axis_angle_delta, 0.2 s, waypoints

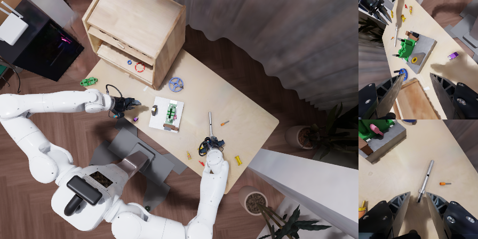R 484 -332 94, 33 28 -90, 86 -49 16, 37. L 393 138 165, 37 -51 -78, -66 44 -60, 57. Camera 429 -148 1280, 4 3 -100, 58 -81 0

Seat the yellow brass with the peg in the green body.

right position: -0.3 -2.3 -0.3; rotation: 0.13 -0.03 -0.99 5.7; gripper: 3.6
left position: 0.0 0.0 0.0; gripper: 5.8
